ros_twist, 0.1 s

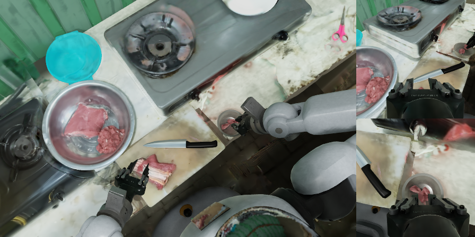R 271 -293 176, 36 9 -93, 26 -97 0, 21. L 319 52 293, 43 -61 -67, -82 -57 0, 35. Camera 120 57 1386, 22 -16 -96, -58 -81 0

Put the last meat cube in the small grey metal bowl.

right_twist: {linear: {x: -0.001, y: 0.003, z: -0.047}, angular: {x: 0.01, y: 0.05, z: 0.02}}
right_gripper: {position: 0.036}
left_twist: {linear: {x: 0.000, y: 0.000, z: 0.000}, angular: {x: 0.00, y: 0.00, z: 0.00}}
left_gripper: {position: 0.036}
